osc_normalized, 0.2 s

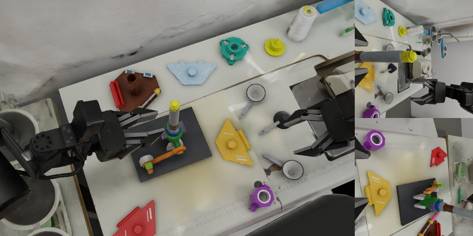R 229 -260 151, 15 70 -70, 98 -18 3, 56. L 358 9 196, 0 -93 -37, -100 2 -3, 32. Camera 148 47 799, 32 -14 -94, -39 -92 0

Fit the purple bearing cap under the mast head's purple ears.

[-0.171, 0.115, -0.172, 0.010, -0.009, -0.040, -0.15, -0.036, 0.209, 0.125, 0.099, 0.006, -0.015, 0.37]
